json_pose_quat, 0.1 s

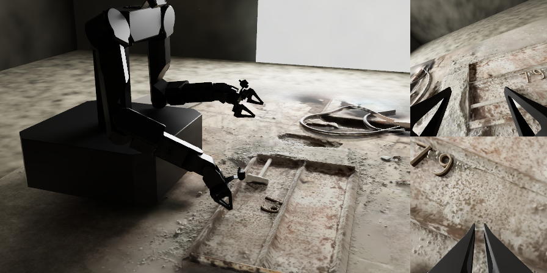R 477 -249 80, 43 16 -89, 39 -92 2, 15. L 442 233 296, 93 2 -37, -10 -95 -30, 99. Camera 911 -1661 879, -33 88 -34, 94 35 0
{"right": {"position": [0.477, -0.249, 0.080], "rotation": [0.035, -0.952, -0.196, -0.233], "gripper": 0.015}, "left": {"position": [0.442, 0.233, 0.296], "rotation": [0.096, -0.817, 0.127, -0.554], "gripper": 0.099}}

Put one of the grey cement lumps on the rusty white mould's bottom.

{"right": {"position": [0.512, -0.265, 0.072], "rotation": [0.029, -0.957, -0.144, -0.249], "gripper": 0.000}, "left": {"position": [0.444, 0.231, 0.298]}}
